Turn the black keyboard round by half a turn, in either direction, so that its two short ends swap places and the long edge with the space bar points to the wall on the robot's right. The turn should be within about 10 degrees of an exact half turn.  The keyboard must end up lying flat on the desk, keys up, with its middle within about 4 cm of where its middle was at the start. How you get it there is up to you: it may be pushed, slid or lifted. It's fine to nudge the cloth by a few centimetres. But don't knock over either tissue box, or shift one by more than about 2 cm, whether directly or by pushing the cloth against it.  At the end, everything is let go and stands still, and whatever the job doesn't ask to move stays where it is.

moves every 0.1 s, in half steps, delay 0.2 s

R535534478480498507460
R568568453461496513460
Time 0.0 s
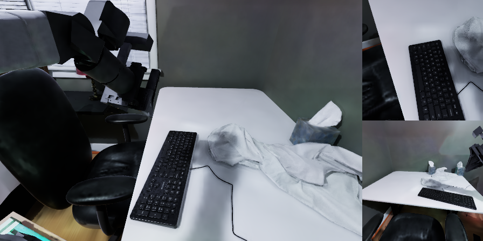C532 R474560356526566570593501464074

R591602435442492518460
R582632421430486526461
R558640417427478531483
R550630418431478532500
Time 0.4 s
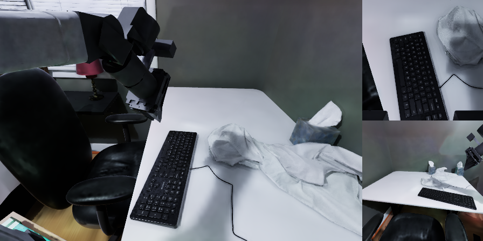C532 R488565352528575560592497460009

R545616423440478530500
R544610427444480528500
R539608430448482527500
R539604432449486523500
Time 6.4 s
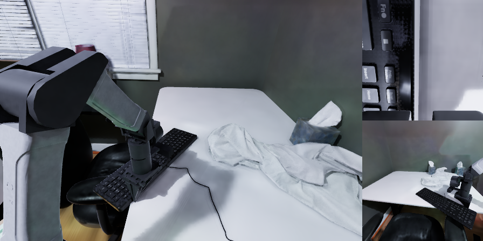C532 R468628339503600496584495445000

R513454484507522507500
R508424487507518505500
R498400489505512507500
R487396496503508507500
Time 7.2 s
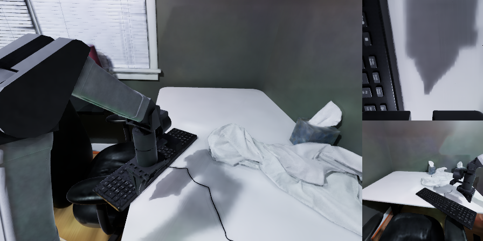C532 R473616337503600498578496437000

R475482636501490508500
R470486639501490508500
R470480641505492507500
R471476645511496506500
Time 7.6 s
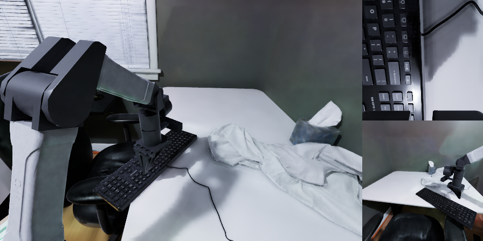C532 R474613356504600501581497442000

R471476645517496505500
R469478645530498503500
R469480645540498501500
R469482647553498500500
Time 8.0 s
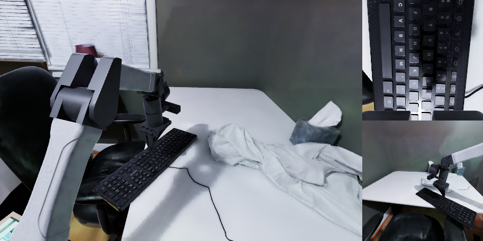C532 R475612383507599511584500446000

R474480666568498496500
R478490675578498496500
R480502677582496497500
R478522632561498501500
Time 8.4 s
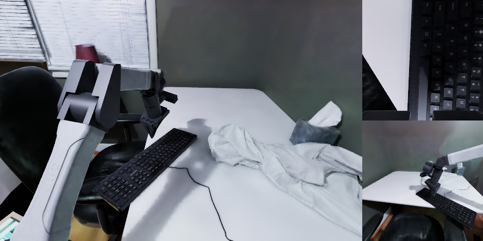C532 R474612403512594533585508448000

R478528598542498506500
R476518563527498509500
R475508538517498509500
R472498521510496510500
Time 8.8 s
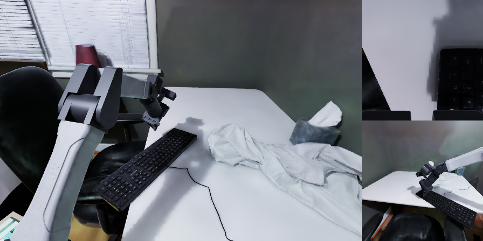C532 R474616419515581556586517452000

R470496517506496509500
R470500511504496509500
R470500509504496511500
R472502507502496509500
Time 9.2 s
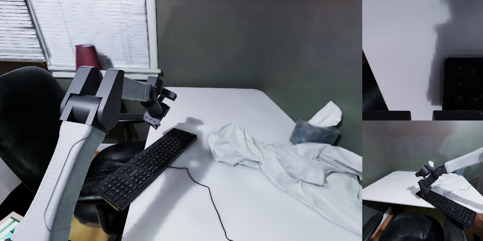C532 R474616422515579560586520452000

R479502502501496506500
R490504500
R498504498
R503504496
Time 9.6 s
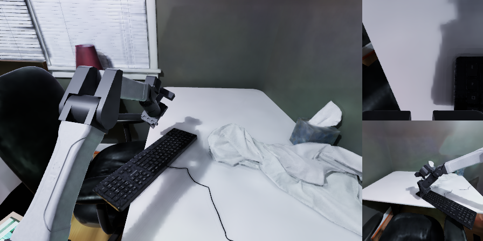C532 R471616424511578562586524454000

R505504497
R505504497
R505504497
R505504497
R505502497
R505502497
R504502499
R504502499
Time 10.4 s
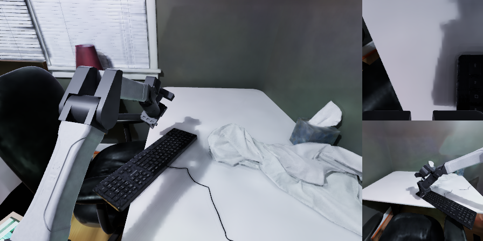C532 R470616423511578562586524455000

hold
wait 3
R500520500496500499500
R498542500492500501500
R500550500494500499500
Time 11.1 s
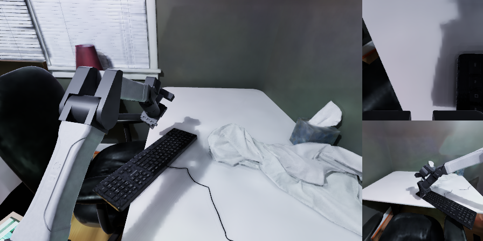C532 R470617423510578561586524454000

R504540503
R504514511
R505498515507500497500
R508500514507500497500
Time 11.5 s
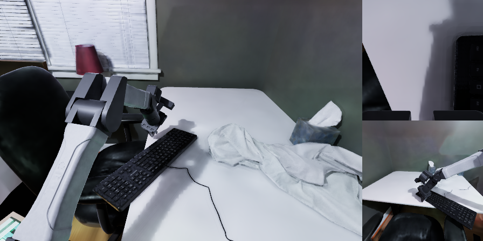C532 R470626421509582556585522453000

R509506508
R514506501500502498500
R519504495498504500500
R524500490496504499500
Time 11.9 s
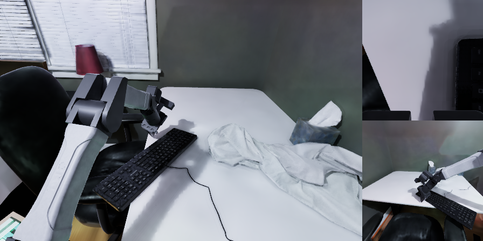C532 R470627422510581558585523453000

R529498485494506499500
R534498482492508499500
R533498478490508500500
R531500475490508500500
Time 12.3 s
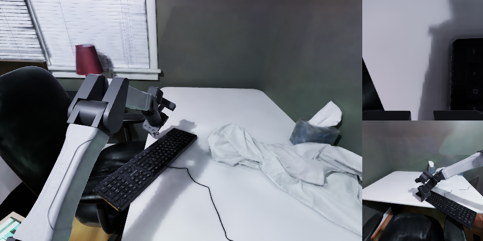C532 R472628422510581557585523452000

R536500472488508500500
R543502467486512499500
R547502464486514499500
R550502462484514499500
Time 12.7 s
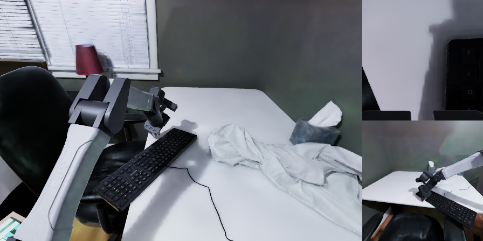C532 R473628421509582557584524452000

R550504460482516499500
R555504455482516497500
R553504455482516497500
R551504452480518496500
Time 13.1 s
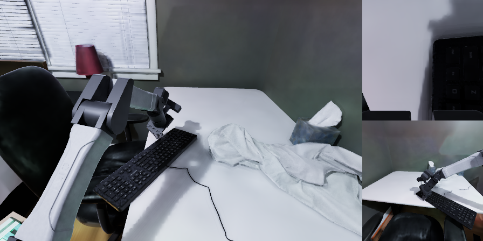C532 R476628419509583555582525448000

R559504446478520498500
R573504434476526500500
R581504423471530501500
R582504417471532503500
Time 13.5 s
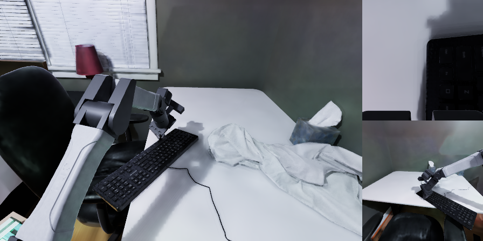C532 R479628418510584554579526445000

R581504411469532502500
R574504408467532504500
R571504403465534504500
R567504400462534505500
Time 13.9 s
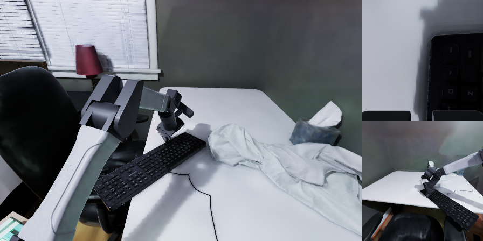C532 R487628413511586549571527435000

R561504401464534506500
R555504402464532508500
R548504403466532508500
R544504402466532510500
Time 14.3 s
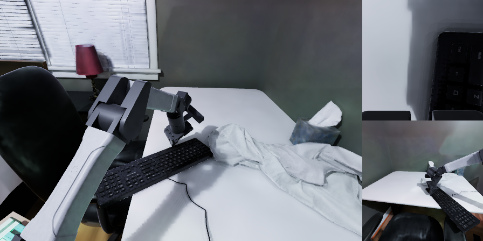C532 R495628406513590541561525425000

R540504404466532510500
R539502397463532512500
R537502397463532512500
R533504396465532512500
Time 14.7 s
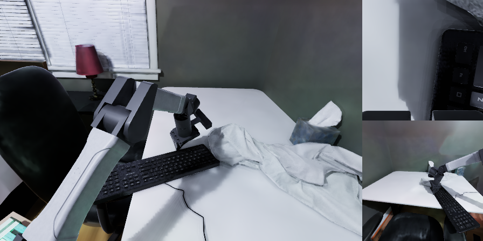C532 R500628399512593534549524416000

R526502401467532512500
R522502400465532514500
R523502394463534514500
R521500386461536515500
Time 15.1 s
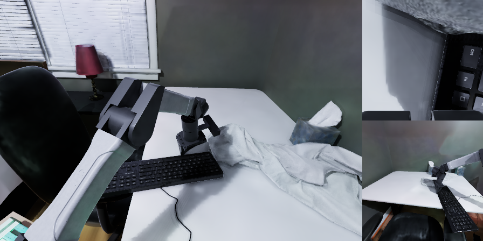C532 R505628392510596527536521409000

R517500385461536515500
R511500384461534515500
R508500381463534514500
R502500378463534514500
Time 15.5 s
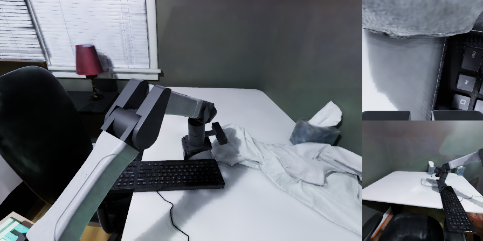C532 R508628385507598520520518404000

R499500374463534514500
R493500371461536513500
R489500372461536515500
R485500373461532513500
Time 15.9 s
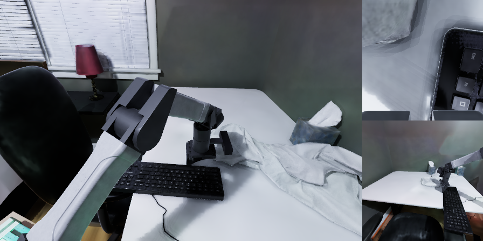C532 R510628377503599516503516401000

R480500374463528514500
R480500389464518510500
R478500409466510508500
R493492462480502500500
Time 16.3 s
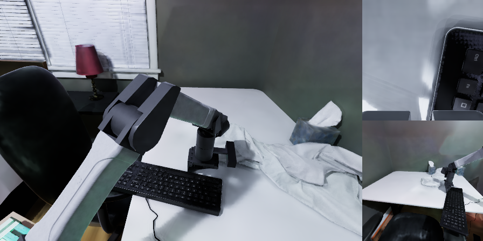C532 R511628368501599511486511402000

R504486499489500494500
R506468509489498494500
R513450519493498493500
R509422518498498491500
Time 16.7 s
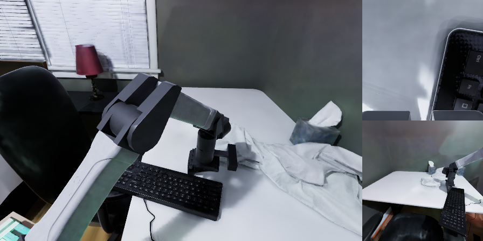C532 R511628367500600509484509402000

R504400513499498492500
R497418504497498493500
R498430500497500493500
R498444500499500492500
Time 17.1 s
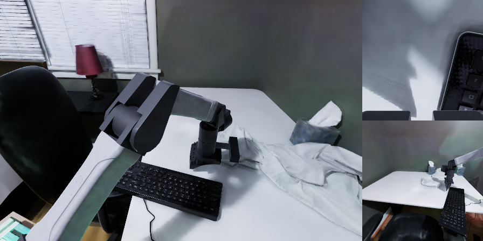C532 R512623369501600508485509401000

R502446502499500492500
R505446505502500490500
R505446507502500490500
R506450509504500491500
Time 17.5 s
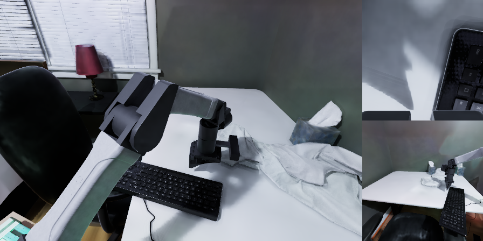C532 R512621368500600506485506401000

R506456509506500491500
R507472505505500495500
R504494501
R500510498
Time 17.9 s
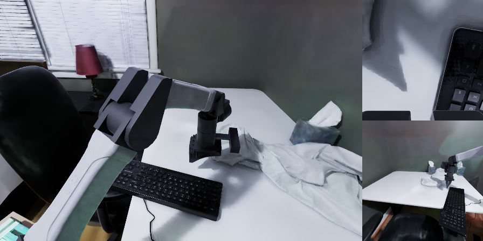C532 R512615369504600508486508401000

R499514496
R499514496
R499514496
R499514496
R499514496
R499514496
R499514496
R496514497
R496514497
R496512497
R498512498
R496508499
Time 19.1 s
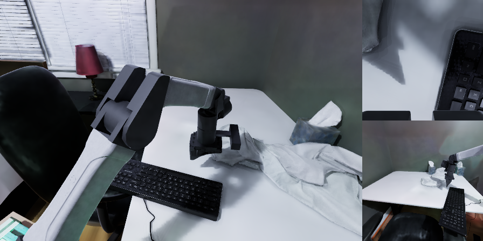C532 R512613370505599509486509401000

R498504500
hold
hold
hold
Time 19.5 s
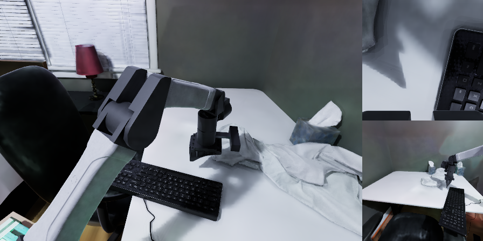C532 R512614369504600508486508401000

R500488500
R500474500500500498500
R476472489496472497500
R451470481494446497500
R428472473492420499500
R408468469490406498500
R405456472496398497500
R410450469501394494500
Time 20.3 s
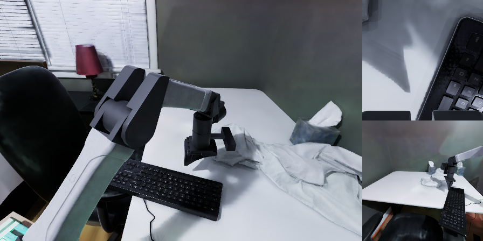C532 R505617366500600503508503400000

R412450468503392494500
R416456470505390493500
R417464477509388494500
R418468479511386494500
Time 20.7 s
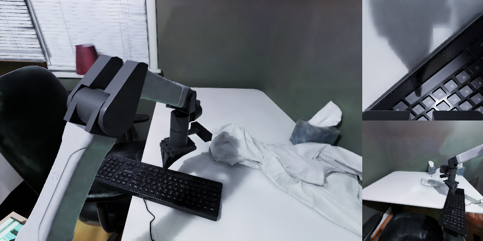C532 R487615359495600496555499416000

R422470484515384495500
R423472488520382493500
R422474492521380496500
R422474494521380496500
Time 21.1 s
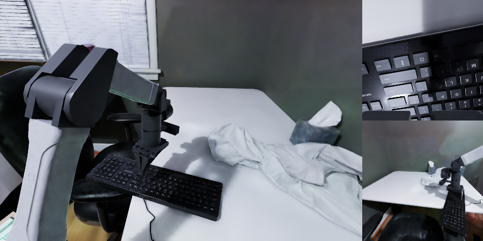C532 R470614351495599490591501458000

R423476498521378498500
R423480498521378498500
R425480498520378500500
R427480499520378502500
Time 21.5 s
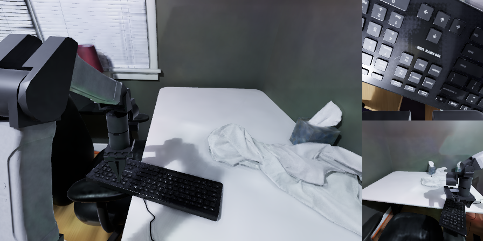C532 R454614344497599490598504517000

R432492504520378504500
R432506506520378504500
R451520513520388504500
R469528523519396506500
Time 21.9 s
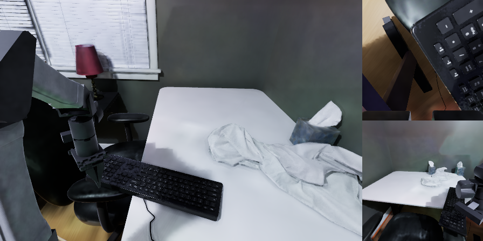C532 R441614339500600490571507570000

R487514536521430506500
R492498545521456506500
R491484549524476504500
R492482541522486504500
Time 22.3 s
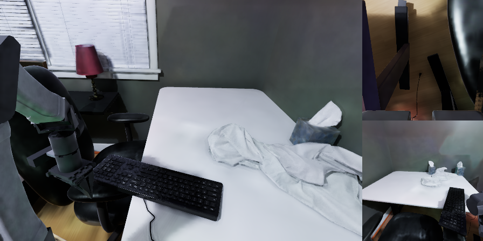C532 R437620335502599489533510594000

R492480535520490504500
R492480531518492503500
R493482525514494501500
R497490518508496499500
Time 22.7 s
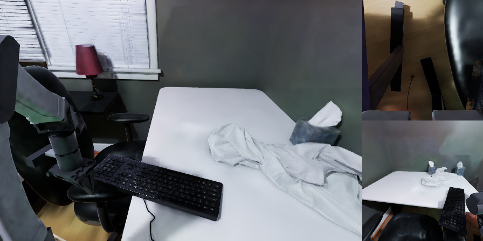C532 R437620338500600494527506596000

R499496508
R501498506
R499498504
hold
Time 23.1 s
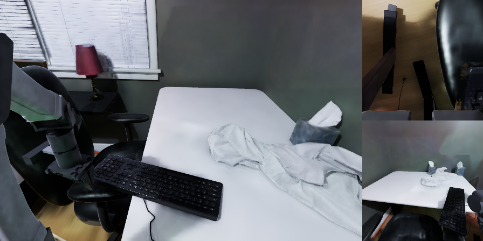C532 R436619340500600498525502597000

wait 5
R494522509500504500500
R491544515500506500500
R492568513500506500500
R495580505498506500500
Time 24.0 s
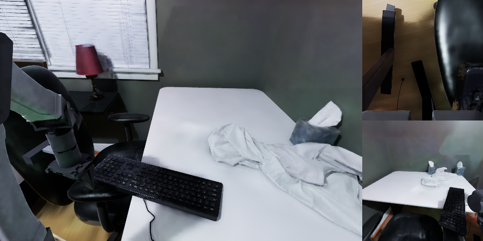C532 R436619341500600499525500597000

R500564502498506500500
R503548492496506499500
R508534491494508499500
R512526492494508499500
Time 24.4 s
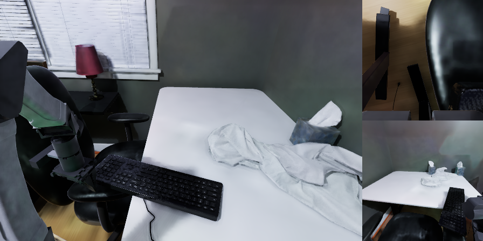C532 R434626345500600501525499597000

R516524499492510499500
R519520510492512499500
R520516526496514499500
R522512535498516500500
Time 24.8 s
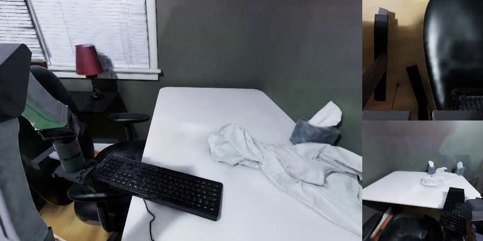C532 R434628346500600501525499597000

R521510538498522500500
R523512543496530497500
R528512556496538497500
R535510565498544498500
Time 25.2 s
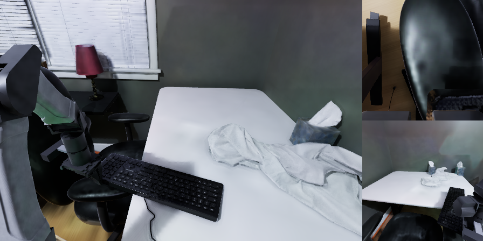C532 R435628354499600504531497595000

R545510567501544496500
R552510562499542496500
R556514551497538495500
R561516544492536497500
